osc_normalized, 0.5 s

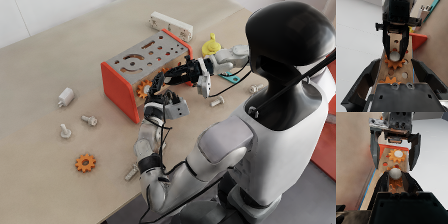R 323 54 120, 37 91 -19, 6 19 98, 25. L 315 72 116, 68 -73 4, -15 -19 -97, 71. Camera -220 415 780, 52 -35 -78, -55 -83 0

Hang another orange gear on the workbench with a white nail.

[0.023, 0.000, 0.008, 0.006, 0.062, 0.005, 0.76, -0.011, 0.010, -0.001, -0.002, -0.003, -0.003, -0.78]
